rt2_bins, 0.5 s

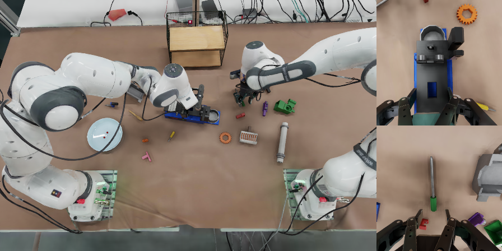R 425 -260 31, -29 -10 -95, 32 -95 1, 50. L 384 51 60, 0 -14 -99, -98 18 -2, 64. Camera -57 34 1055, 33 2 -94, -1 -100 -2

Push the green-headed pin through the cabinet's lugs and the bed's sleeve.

0 126 127 122 128 128 128 101 128 128 128 128 128 128 181
